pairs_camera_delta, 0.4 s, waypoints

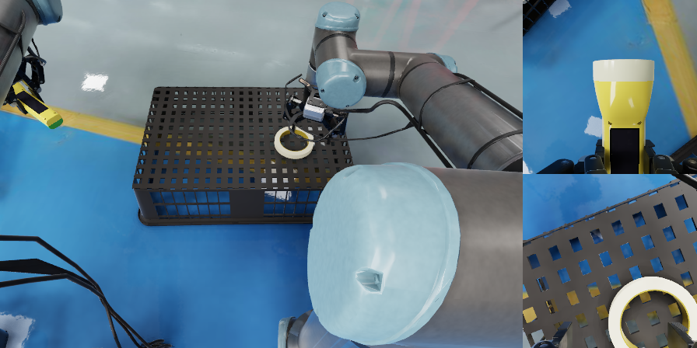R 125 -94 818, -4 59 81, -94 -29 17, 88. L -524 -160 731, -4 59 80, 57 -65 50, 35. Camera 794, 3 -59 -81

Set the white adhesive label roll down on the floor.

R: position x=+3 y=+19 z=+31 rotation rx=-0.4 ry=+0.1 rz=+0.0 grip=-35 | L: position x=+0 y=+0 z=+0 grip=-35
